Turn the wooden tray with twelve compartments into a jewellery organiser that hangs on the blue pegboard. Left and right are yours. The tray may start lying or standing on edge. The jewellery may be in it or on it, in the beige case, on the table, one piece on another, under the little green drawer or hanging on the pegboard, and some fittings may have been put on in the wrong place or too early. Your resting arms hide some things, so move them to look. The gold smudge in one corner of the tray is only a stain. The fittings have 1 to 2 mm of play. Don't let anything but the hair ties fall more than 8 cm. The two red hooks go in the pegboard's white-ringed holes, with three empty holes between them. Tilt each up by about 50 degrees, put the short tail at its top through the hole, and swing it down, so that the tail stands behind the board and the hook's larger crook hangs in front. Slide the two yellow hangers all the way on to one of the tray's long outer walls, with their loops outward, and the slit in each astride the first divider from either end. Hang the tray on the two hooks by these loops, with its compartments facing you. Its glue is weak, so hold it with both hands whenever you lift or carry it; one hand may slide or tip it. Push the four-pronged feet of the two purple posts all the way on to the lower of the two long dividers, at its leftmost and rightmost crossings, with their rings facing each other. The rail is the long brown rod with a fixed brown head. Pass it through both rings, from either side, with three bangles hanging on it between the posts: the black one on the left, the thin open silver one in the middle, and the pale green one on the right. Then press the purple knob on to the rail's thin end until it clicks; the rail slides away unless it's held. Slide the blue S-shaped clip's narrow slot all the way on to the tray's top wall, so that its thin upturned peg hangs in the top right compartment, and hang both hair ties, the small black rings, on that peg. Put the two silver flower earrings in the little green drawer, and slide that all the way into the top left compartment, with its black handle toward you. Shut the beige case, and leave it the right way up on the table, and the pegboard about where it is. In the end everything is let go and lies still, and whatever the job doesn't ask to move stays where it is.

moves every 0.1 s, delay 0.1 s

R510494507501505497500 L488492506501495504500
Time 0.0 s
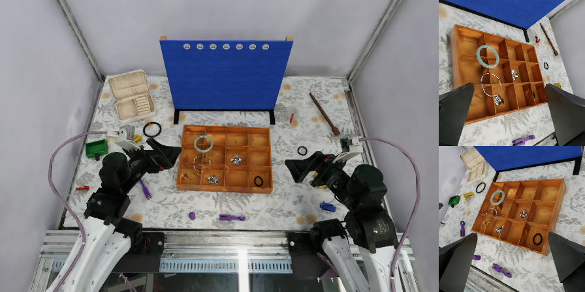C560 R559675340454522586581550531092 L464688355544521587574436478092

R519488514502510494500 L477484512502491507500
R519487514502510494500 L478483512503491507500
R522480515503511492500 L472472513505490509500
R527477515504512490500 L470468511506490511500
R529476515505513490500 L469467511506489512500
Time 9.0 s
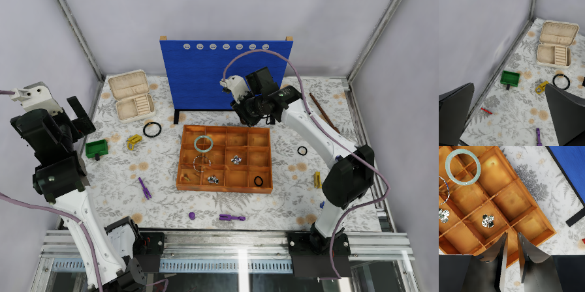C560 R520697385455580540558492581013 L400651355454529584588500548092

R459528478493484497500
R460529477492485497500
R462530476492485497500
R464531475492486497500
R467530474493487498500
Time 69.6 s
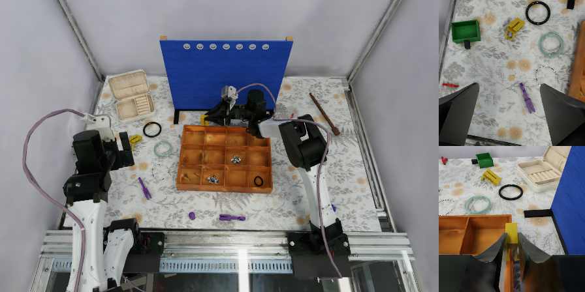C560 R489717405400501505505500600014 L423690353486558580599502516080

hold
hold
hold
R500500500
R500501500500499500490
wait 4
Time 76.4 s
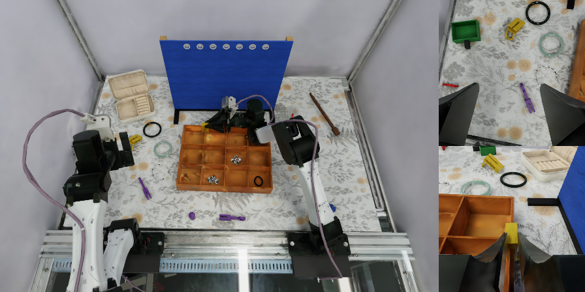C560 R489729405400499501501494600014 L423690353486558580599502516080

R502518502495503498490
R502518502495503498490
R501518501495503497490
R501518501495503497490
R501518501495503497490
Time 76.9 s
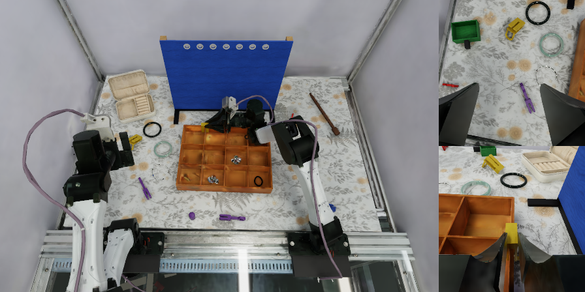C560 R489729405400499501501494600014 L423690353486558580599502516080

R502518502495503497490
R502518502495503497490
R502518502495503497490
R501518501495503497490
R501518501495503497490
R501509500497502498490 L499503508495504502486
R501501500500500500490 L498506517490509503486
R501501500500500500514 L496511528485514505491
R501501500500500500514 L496515533483518505500
R507495500500500500513 L495520534483520505500
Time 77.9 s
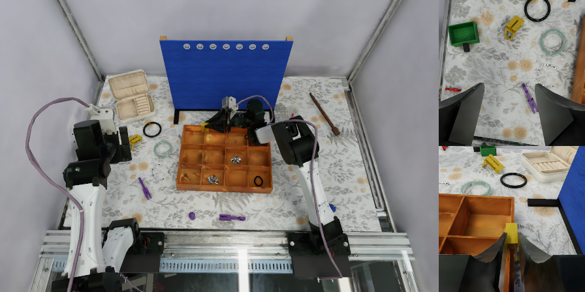C560 R489729405400499500500494600026 L422693360491568573600506507066

R514489500 L495521534485522505500
R513489500 L497512523491517503500
R520477503498503499500 L497513522493517502500
R525465505497506499500 L497516522493517501500
R528459506496507499500 L496518524493516501500
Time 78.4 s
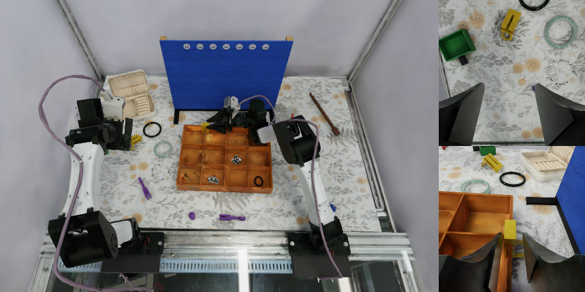C560 R493729405400500502502496600027 L419701371501580561599509486066

R530448512497510499500 L496525526492516500500
R529443514497512500500 L496527526493516499500
R527445512495513499500 L495527529494517498500
R519459507496511499500 L496518522497513498500
R522463506494513499500 L497521520498513498500
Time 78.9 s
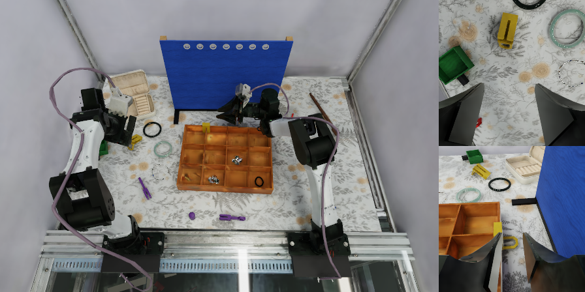C560 R503713411401501514514498599027 L417714381511587548595506469066

R526465505493515498500 L498524520498513497500
R532462506491517498500 L498530524497514497500
R538454508492519498500 L498534522497512496500
R540451506493520498500 L501532517498510497500
R537459502493519498500 L502523513500507497500
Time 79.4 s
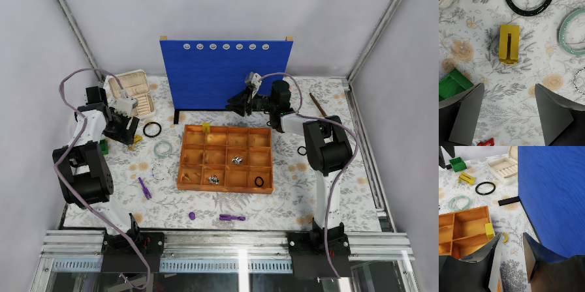C560 R513702415405505531531504595027 L416726387518590540590501457066

R538466497491519498500 L502512510502505497500
R540471495490519498500 L502505507502504497500
R538476493490518498500 L503501504502503497500
R541474490490519498500 L503500502501502497500
R542475487490520498500 L502500501501502497500
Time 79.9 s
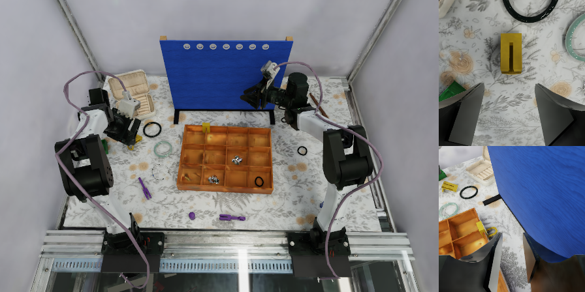C560 R527692415414511549550509586027 L416729389520589541589502454066

R538479485491518498500 L502501500
R540480483491519498500 L502501500
R542483480491520498500 L502501499
R539488479490518498500 L502501499
R540488476491519498500 L502501499
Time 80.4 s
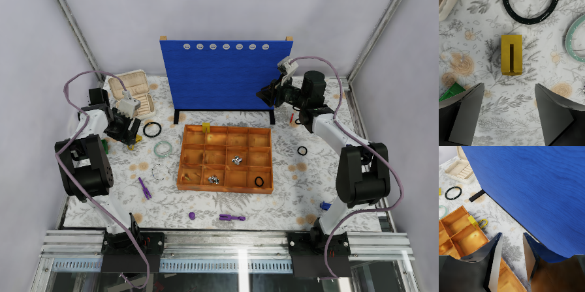C560 R541686411427520566568513572027 L416729390520589541588502453066

R541489474491519498500 L502501499
R538494473491518498500 L502501499
R539495470490519498500 L502501499
R540496468491519498500 L502501499
R538500468490519498500 L502502499
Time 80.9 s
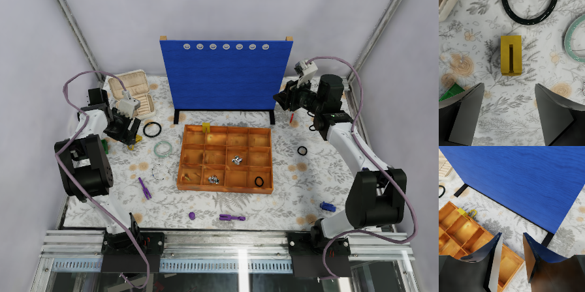C560 R554682403443529577582514556027 L416729390521588542588501453066

R539501465491519497500 L501502499
R538503464491519497500 L501502499
R536506463490518497500
R536508461490519497500
R536510459491519497500
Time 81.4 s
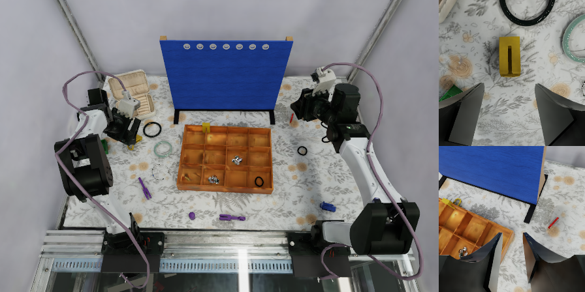C560 R568680392461538584592512537027 L416729390523588541588500452066

R535513457490519497500
R535514455490519497500
R533514456491519497500
R532517455491518497500
R523516466492514498500
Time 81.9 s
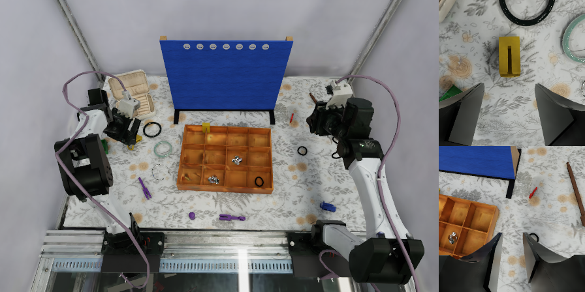C560 R579683377480547586598509518027 L416729390523588541588500452066

R522516466492514498500
R522517464492514498500
R524519460492516498500
R520514466494514498500
R517513470495512498500
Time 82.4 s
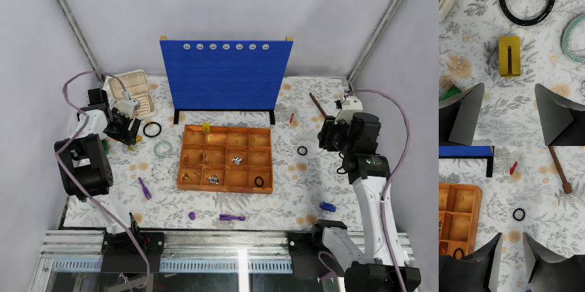C560 R587686365495553584600505503027 L416729390523588541588500452066

R515514474494511499500
R515516475494511499500
R513513477495510499500
R510511481497508500500
R509510483497507500500
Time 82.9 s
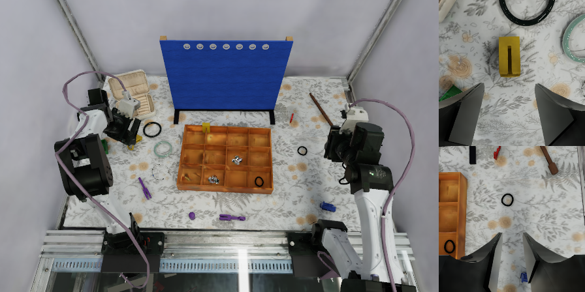C560 R591689358503558582600502495027 L416729390523588541588500452066

R508509485498507500500
R507509486498507500500
R507509487498507500500
R507509487498506500500
R506507490499506501500
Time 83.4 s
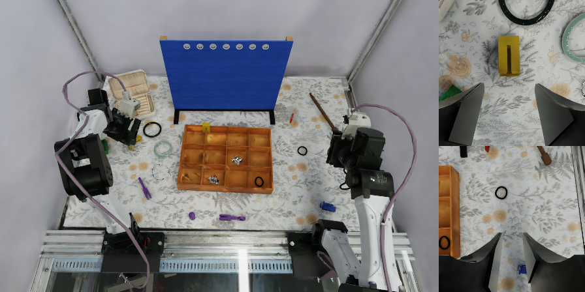C560 R592690355507559580600500491027 L417729389523588541588499452066

R505507493499505501500
R504506495499504501500
R503506496500504501500
R503505496500504501500
R503505496500503501500
R502504497500503501500
R502504497500503501500
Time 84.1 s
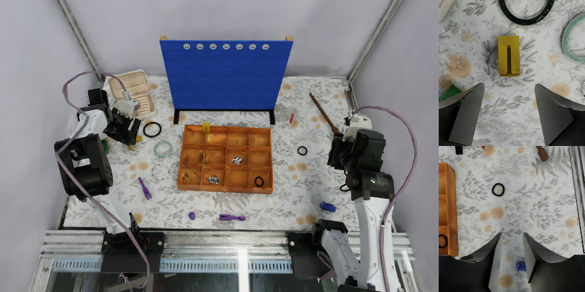C560 R593691353509560579599500489027 L417729389523588541588499452066

R501504497500503501500
R501504497500503501500
R501504497500503501500
R502504497500503502500
R502504497501503502500
R501504497
R500503497
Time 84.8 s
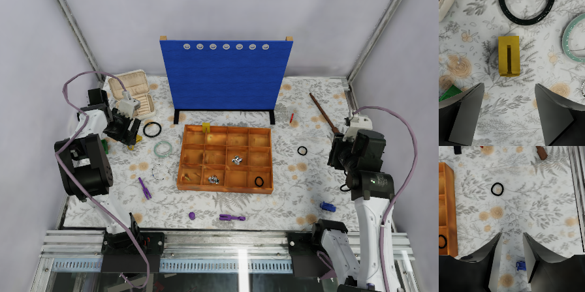C560 R594691353510561579599500488027 L416729389523588541588499452066

R500501498
hold
R501502499
R501502499
R500502499
R500502499
R500502499
R500502499
R500502499
R500502499
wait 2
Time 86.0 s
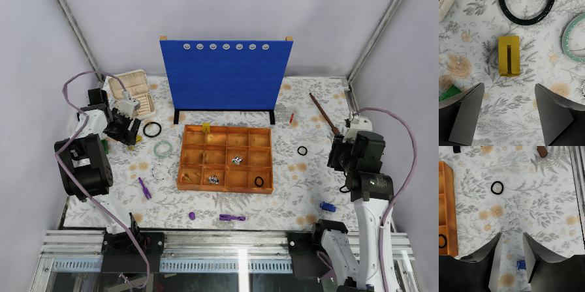C560 R594692352510561579599501487027 L416729389523588541588499452066

hold
R501498501
R501498501
R501498501 L500502501500498501500
R500498501 L501505502
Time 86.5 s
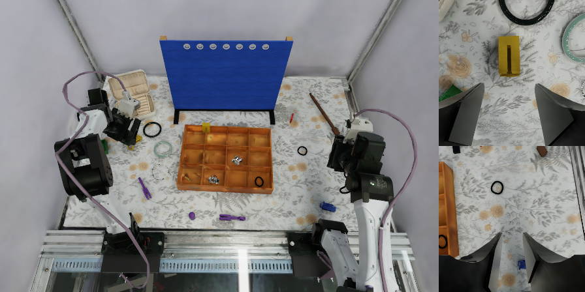C560 R594692352510561579599501486027 L416729389523588541588500452066

R500498501 L501507504499497501500
R499498501 L501509505499496500500
R499498501 L500508504499496500500
R499498501 L500503505501497501500
R500498501 L501500505
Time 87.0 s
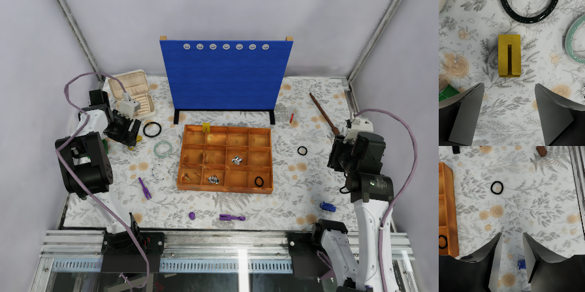C560 R594692352510561579599501486027 L416732389522590539589498455066

R500499501 L501499505
R500498501 L501499505
R499499501 L502499504
R500499501 L502499504
R500499501 L502499504
R500499501 L502499504
L502499504
L502499504
L502499503
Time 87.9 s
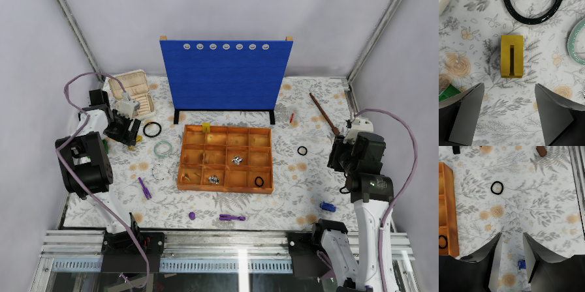C560 R594692352510560579599501486027 L416731390521589540590499456066

L503500502
R500499501 L502500500
R500499501
L501501498
L501501498
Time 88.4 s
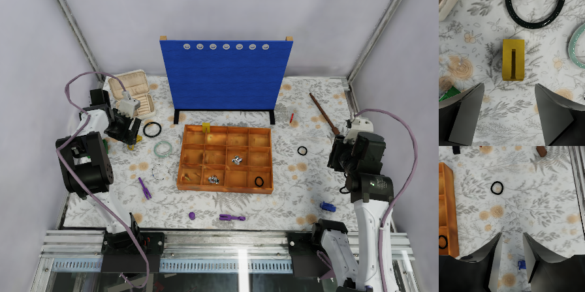C560 R594692352510560579599501486027 L416731391520589541590500456066

L502501498
L502501498
L502501498
L501501498
L502501498
L502501498
L502501498
L502501498
L503509501
L504515504
L505519504
L504524503
L503523501
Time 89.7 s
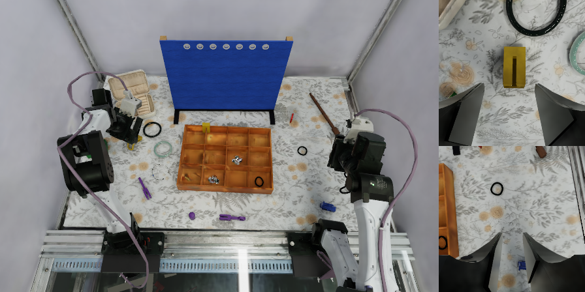C560 R594692352510560579599501486027 L417734393520588542590501456066

L503520501
L503517501
L503514500
L502515499
L502516499
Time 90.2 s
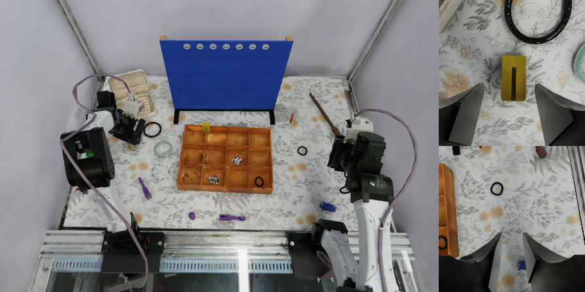C560 R594692352510560579599501486027 L418738395520588543590501456066

L502516498
L502514497
L502511496
L501509495
L501509495
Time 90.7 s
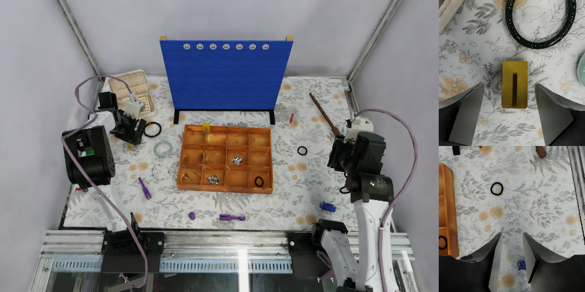C560 R594692352510560579599501486027 L418739396520588543590501456066

L501508495
L501507496
L501506496
L501506496
L501506496
L501506496
L501505496
L501504497
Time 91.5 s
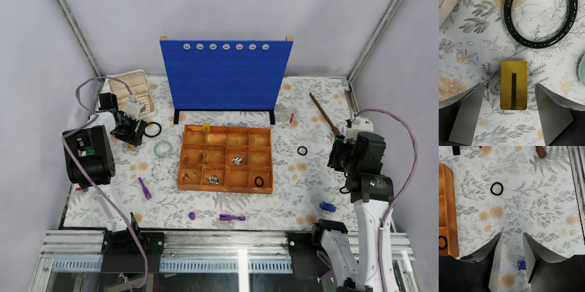C560 R594692352510560579599501486027 L418741395520589542590501456066

L501504497
L501504497
L501504497
L501503497
L501503497
L501503497
L500503498
L500502498
L500502498
L500502499
L500502499
L500502499
L500502499
L500501499499500500460
L500501499499500500460
L500500499499500500464
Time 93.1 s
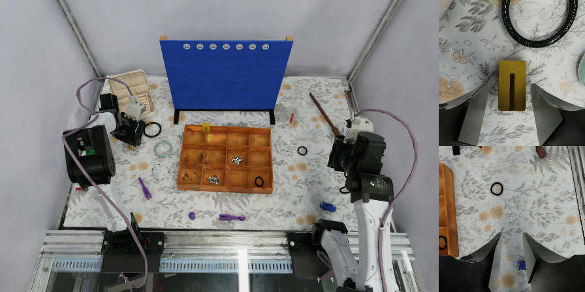C560 R594692352510560579599501486027 L418742395520589541590500456030

L500500499500500500489
L500500499500500500489
L500500499500500500489
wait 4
R492497514502494499528 L500492499
R485495527505488499528 L501484499
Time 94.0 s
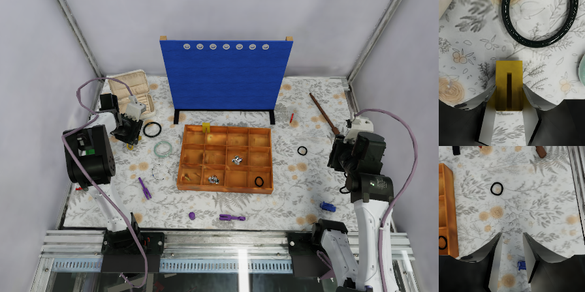C560 R594691353511560580599501486035 L418742395520589541590500456029

R483493531507486499519 L501481499
R479492536509483499500 L512471502499502497490
R477491537510482499500 L522461506499504495490
R475489536511481499500 L528455510501506494490
R474488535511481499500 L536454511502507492490
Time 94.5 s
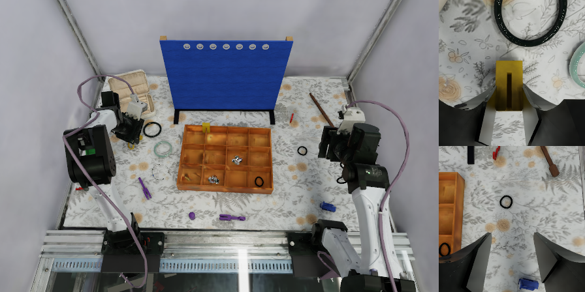C560 R589692364498555583600501502055 L422737396522590539589498454029

R473486534512481499500 L541457506501507490490
R472487533512480499500 L545457504500508489490
R477489525510484499500 L535462504501506490490
R476490523510484499500 L536463502501506490490
R474490522511484499500 L538464500500506489490
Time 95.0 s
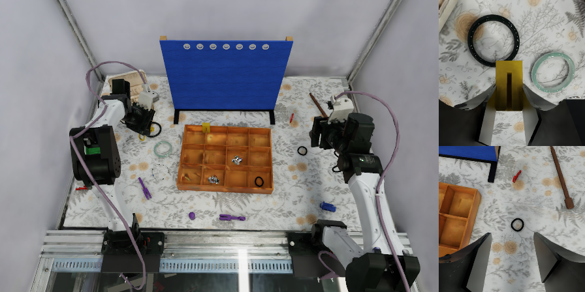C560 R583690374484547587598499518055 L434729398531588535584491447029

R470490525511482498500 L545461499499508488490
R476493519509485499500 L538464501501507489490
R475491518509485499500 L539465498500507489490
R474490518511484499500 L539469494498507489490
R470491521512482498500 L545465493497508488490
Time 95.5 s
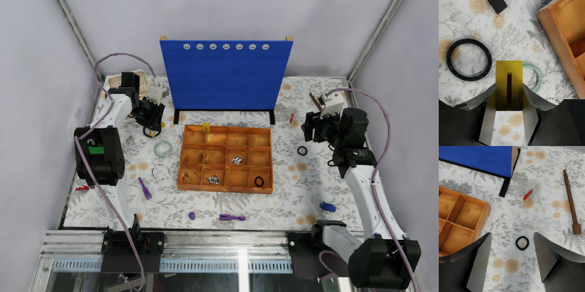C560 R576688382472540587594495532055 L447722398541586531579484441029

R474493516509485498500 L538468496499507489490
R474492515510485498500 L539470493497507489490
R473490515511484498500 L539473489495506489490
R469491517512482498500 L545470487494508488490
R474494513509485499500 L537475490496507489490
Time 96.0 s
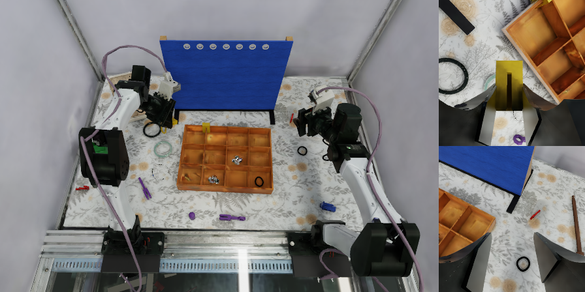C560 R569688388459533585588490546055 L461714397550583526572477435029

R473493510510485499500 L537476487495507489490
R472491509511484499500 L537476484493507489490
R467492511512482498500 L543472483493508489490
R472496508510485498500 L536474486495507490490
R472496506510485498500 L536474482494507489490
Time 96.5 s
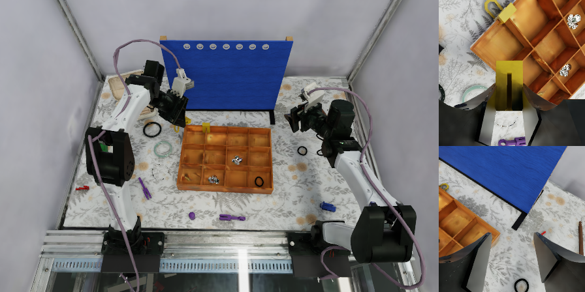C560 R562688393447526581580484558055 L474708393558579518564469430029

R471493505512484498500 L535474480492507489490
R468494507513482498500 L540471478492508489490
R462497507514480498500 L545468475492510488490
R459498506516478497500 L545469471491510488490
R466496502514481498500 L532474476492507490490
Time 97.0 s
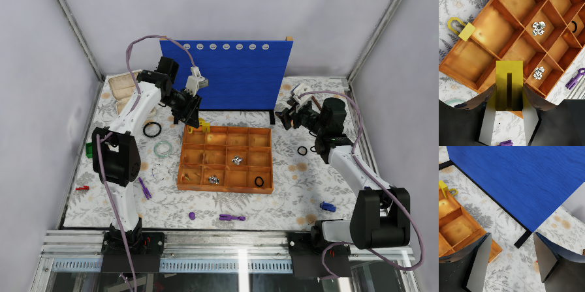C560 R553689396435518574569474568055 L487701387566575508554460426029

R464495500516480498500 L519481484493504492490
R463495498517479498500 L509486490495502494490
R456498496519477497500 L505488494496501495490
R454502493519475497500 L505488496497501495490
R455502490521475497500 L505487496498501495490
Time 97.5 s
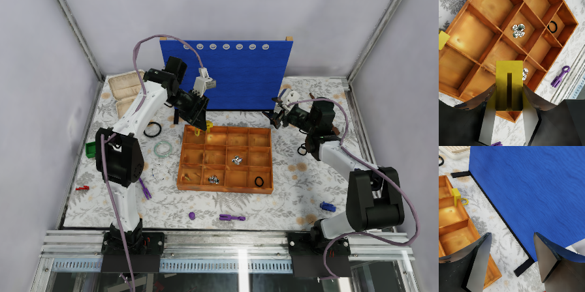C560 R541690398420509559552460576055 L491700384567574503552456427029

R456501487522475498500 L505487497498501495490
R456502484522476498500 L505487497498502495490
R456503481523476498500 L505487497498502495490
R457504478523476498500 L505487497498502495490
R459506476523476498500 L504488496498502495490
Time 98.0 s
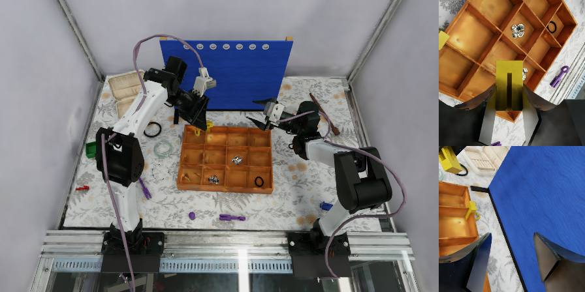C560 R526693395407500537530441575055 L491700384568574503552455427029

R470504480517482499500 L504488496499502495490
R473503480515484499500 L504488496499502495490
R476502482514486500500 L504488496499502495490
R475505482513487500500 L504488497499502495490
R478507485509489500500 L504488497499502495490
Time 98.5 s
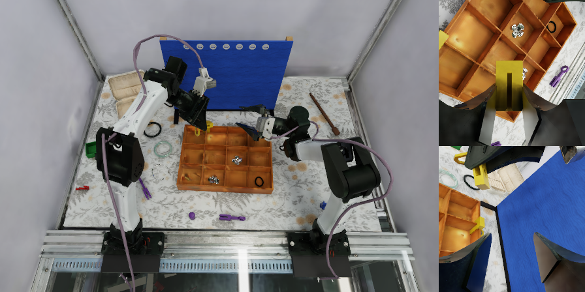C560 R517696389402495519517428567055 L491700384568574503552455427029

R481505487507491499500 L504488497499502495490
R483502489506493500500 L504488497499502495490
R484502491504494500500 L504488497499502495490
R484504492503494499500 L503489497499501496490
R485504493502495499500 L502492498499501497490
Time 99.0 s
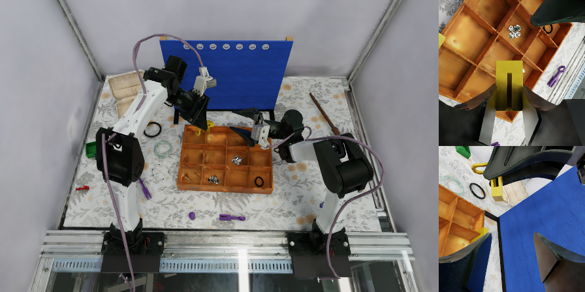C560 R513697386401494512512423562055 L492697383570572502550453427029

R485503494503495499500 L500497498
R484503494502495500500
R487503496501496500500
R490500498501497500500
R492498499
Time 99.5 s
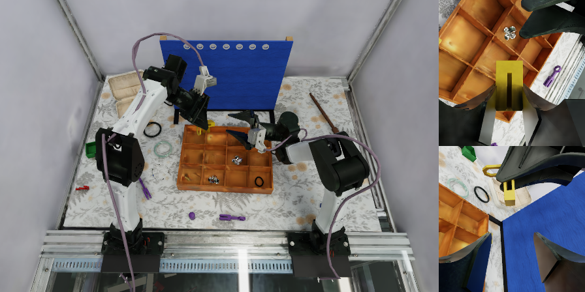C560 R510699384401494509510421561055 L493697383571571501549452427029

R493497499
R493497499
R493498499
R493498499
R493498499
R493498499
R493498499
R493499499
R495501499
